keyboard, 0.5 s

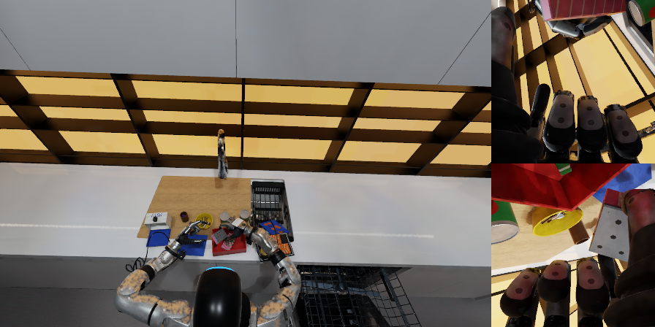R -73 854 399, -71 68 -19, 57 39 -72, 43, tips -8 -67 143, -8 -126 145, 3 -82 91, 19 -84 92, 32 -91 84. L -149 787 371, 100 0 -2, 2 -34 94, 58, tips -8 67 141, -7 140 142, 6 89 85, 19 95 84, 32 100 78. Camera 963, 2 71 71, 100 -3 0

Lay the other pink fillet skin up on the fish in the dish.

R> d12 f13 w7 i8 q8 l17 x15 L> f1 w1 z4
